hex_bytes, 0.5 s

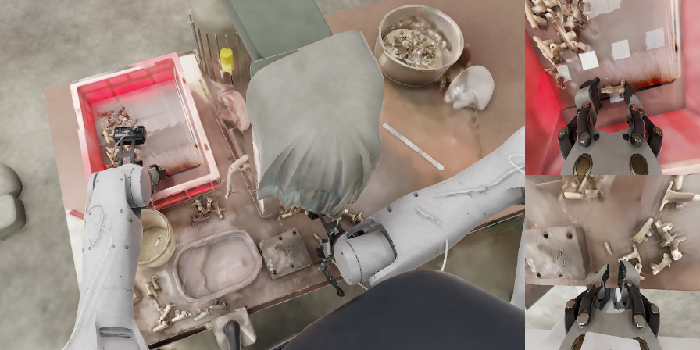R 162 899 192, -11 95 30, 95 1 32, 16. L -284 877 375, -6 86 51, 99 0 11, 42. Camera 937, 0 92 38, 100 0 0

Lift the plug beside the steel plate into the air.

7FE8107FB7F78057F7DFA7FA80087D800800800FFF
